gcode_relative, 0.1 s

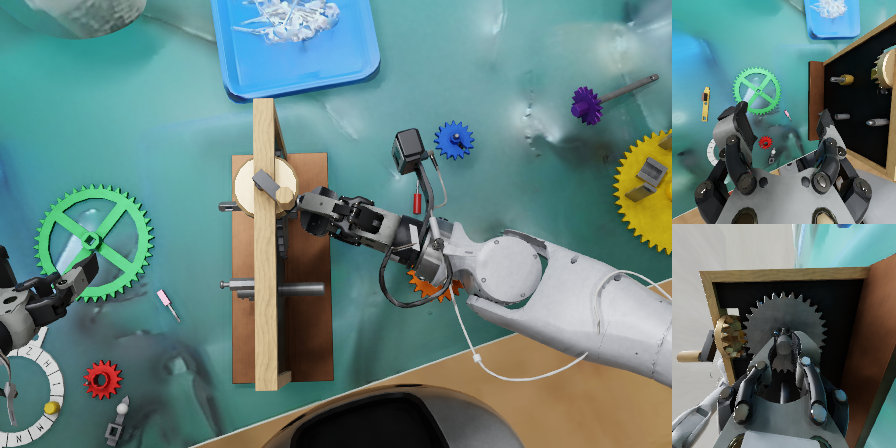R 410 -13 125, 62 78 -1, 0 -1 -100, 20. L 402 263 231, 55 -35 -76, -26 -93 25, 85. Camera 233 5 946, 17 -5 -98, -30 -96 0

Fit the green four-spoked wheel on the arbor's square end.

T1 G91 G1 X0.0 Y0.0 Z0.0 A0.0 B0.0 C0.0 S16.1
T2 G91 G1 X4.7 Y1.9 Z-11.9 A1.0 B0.4 C0.5 S45.9
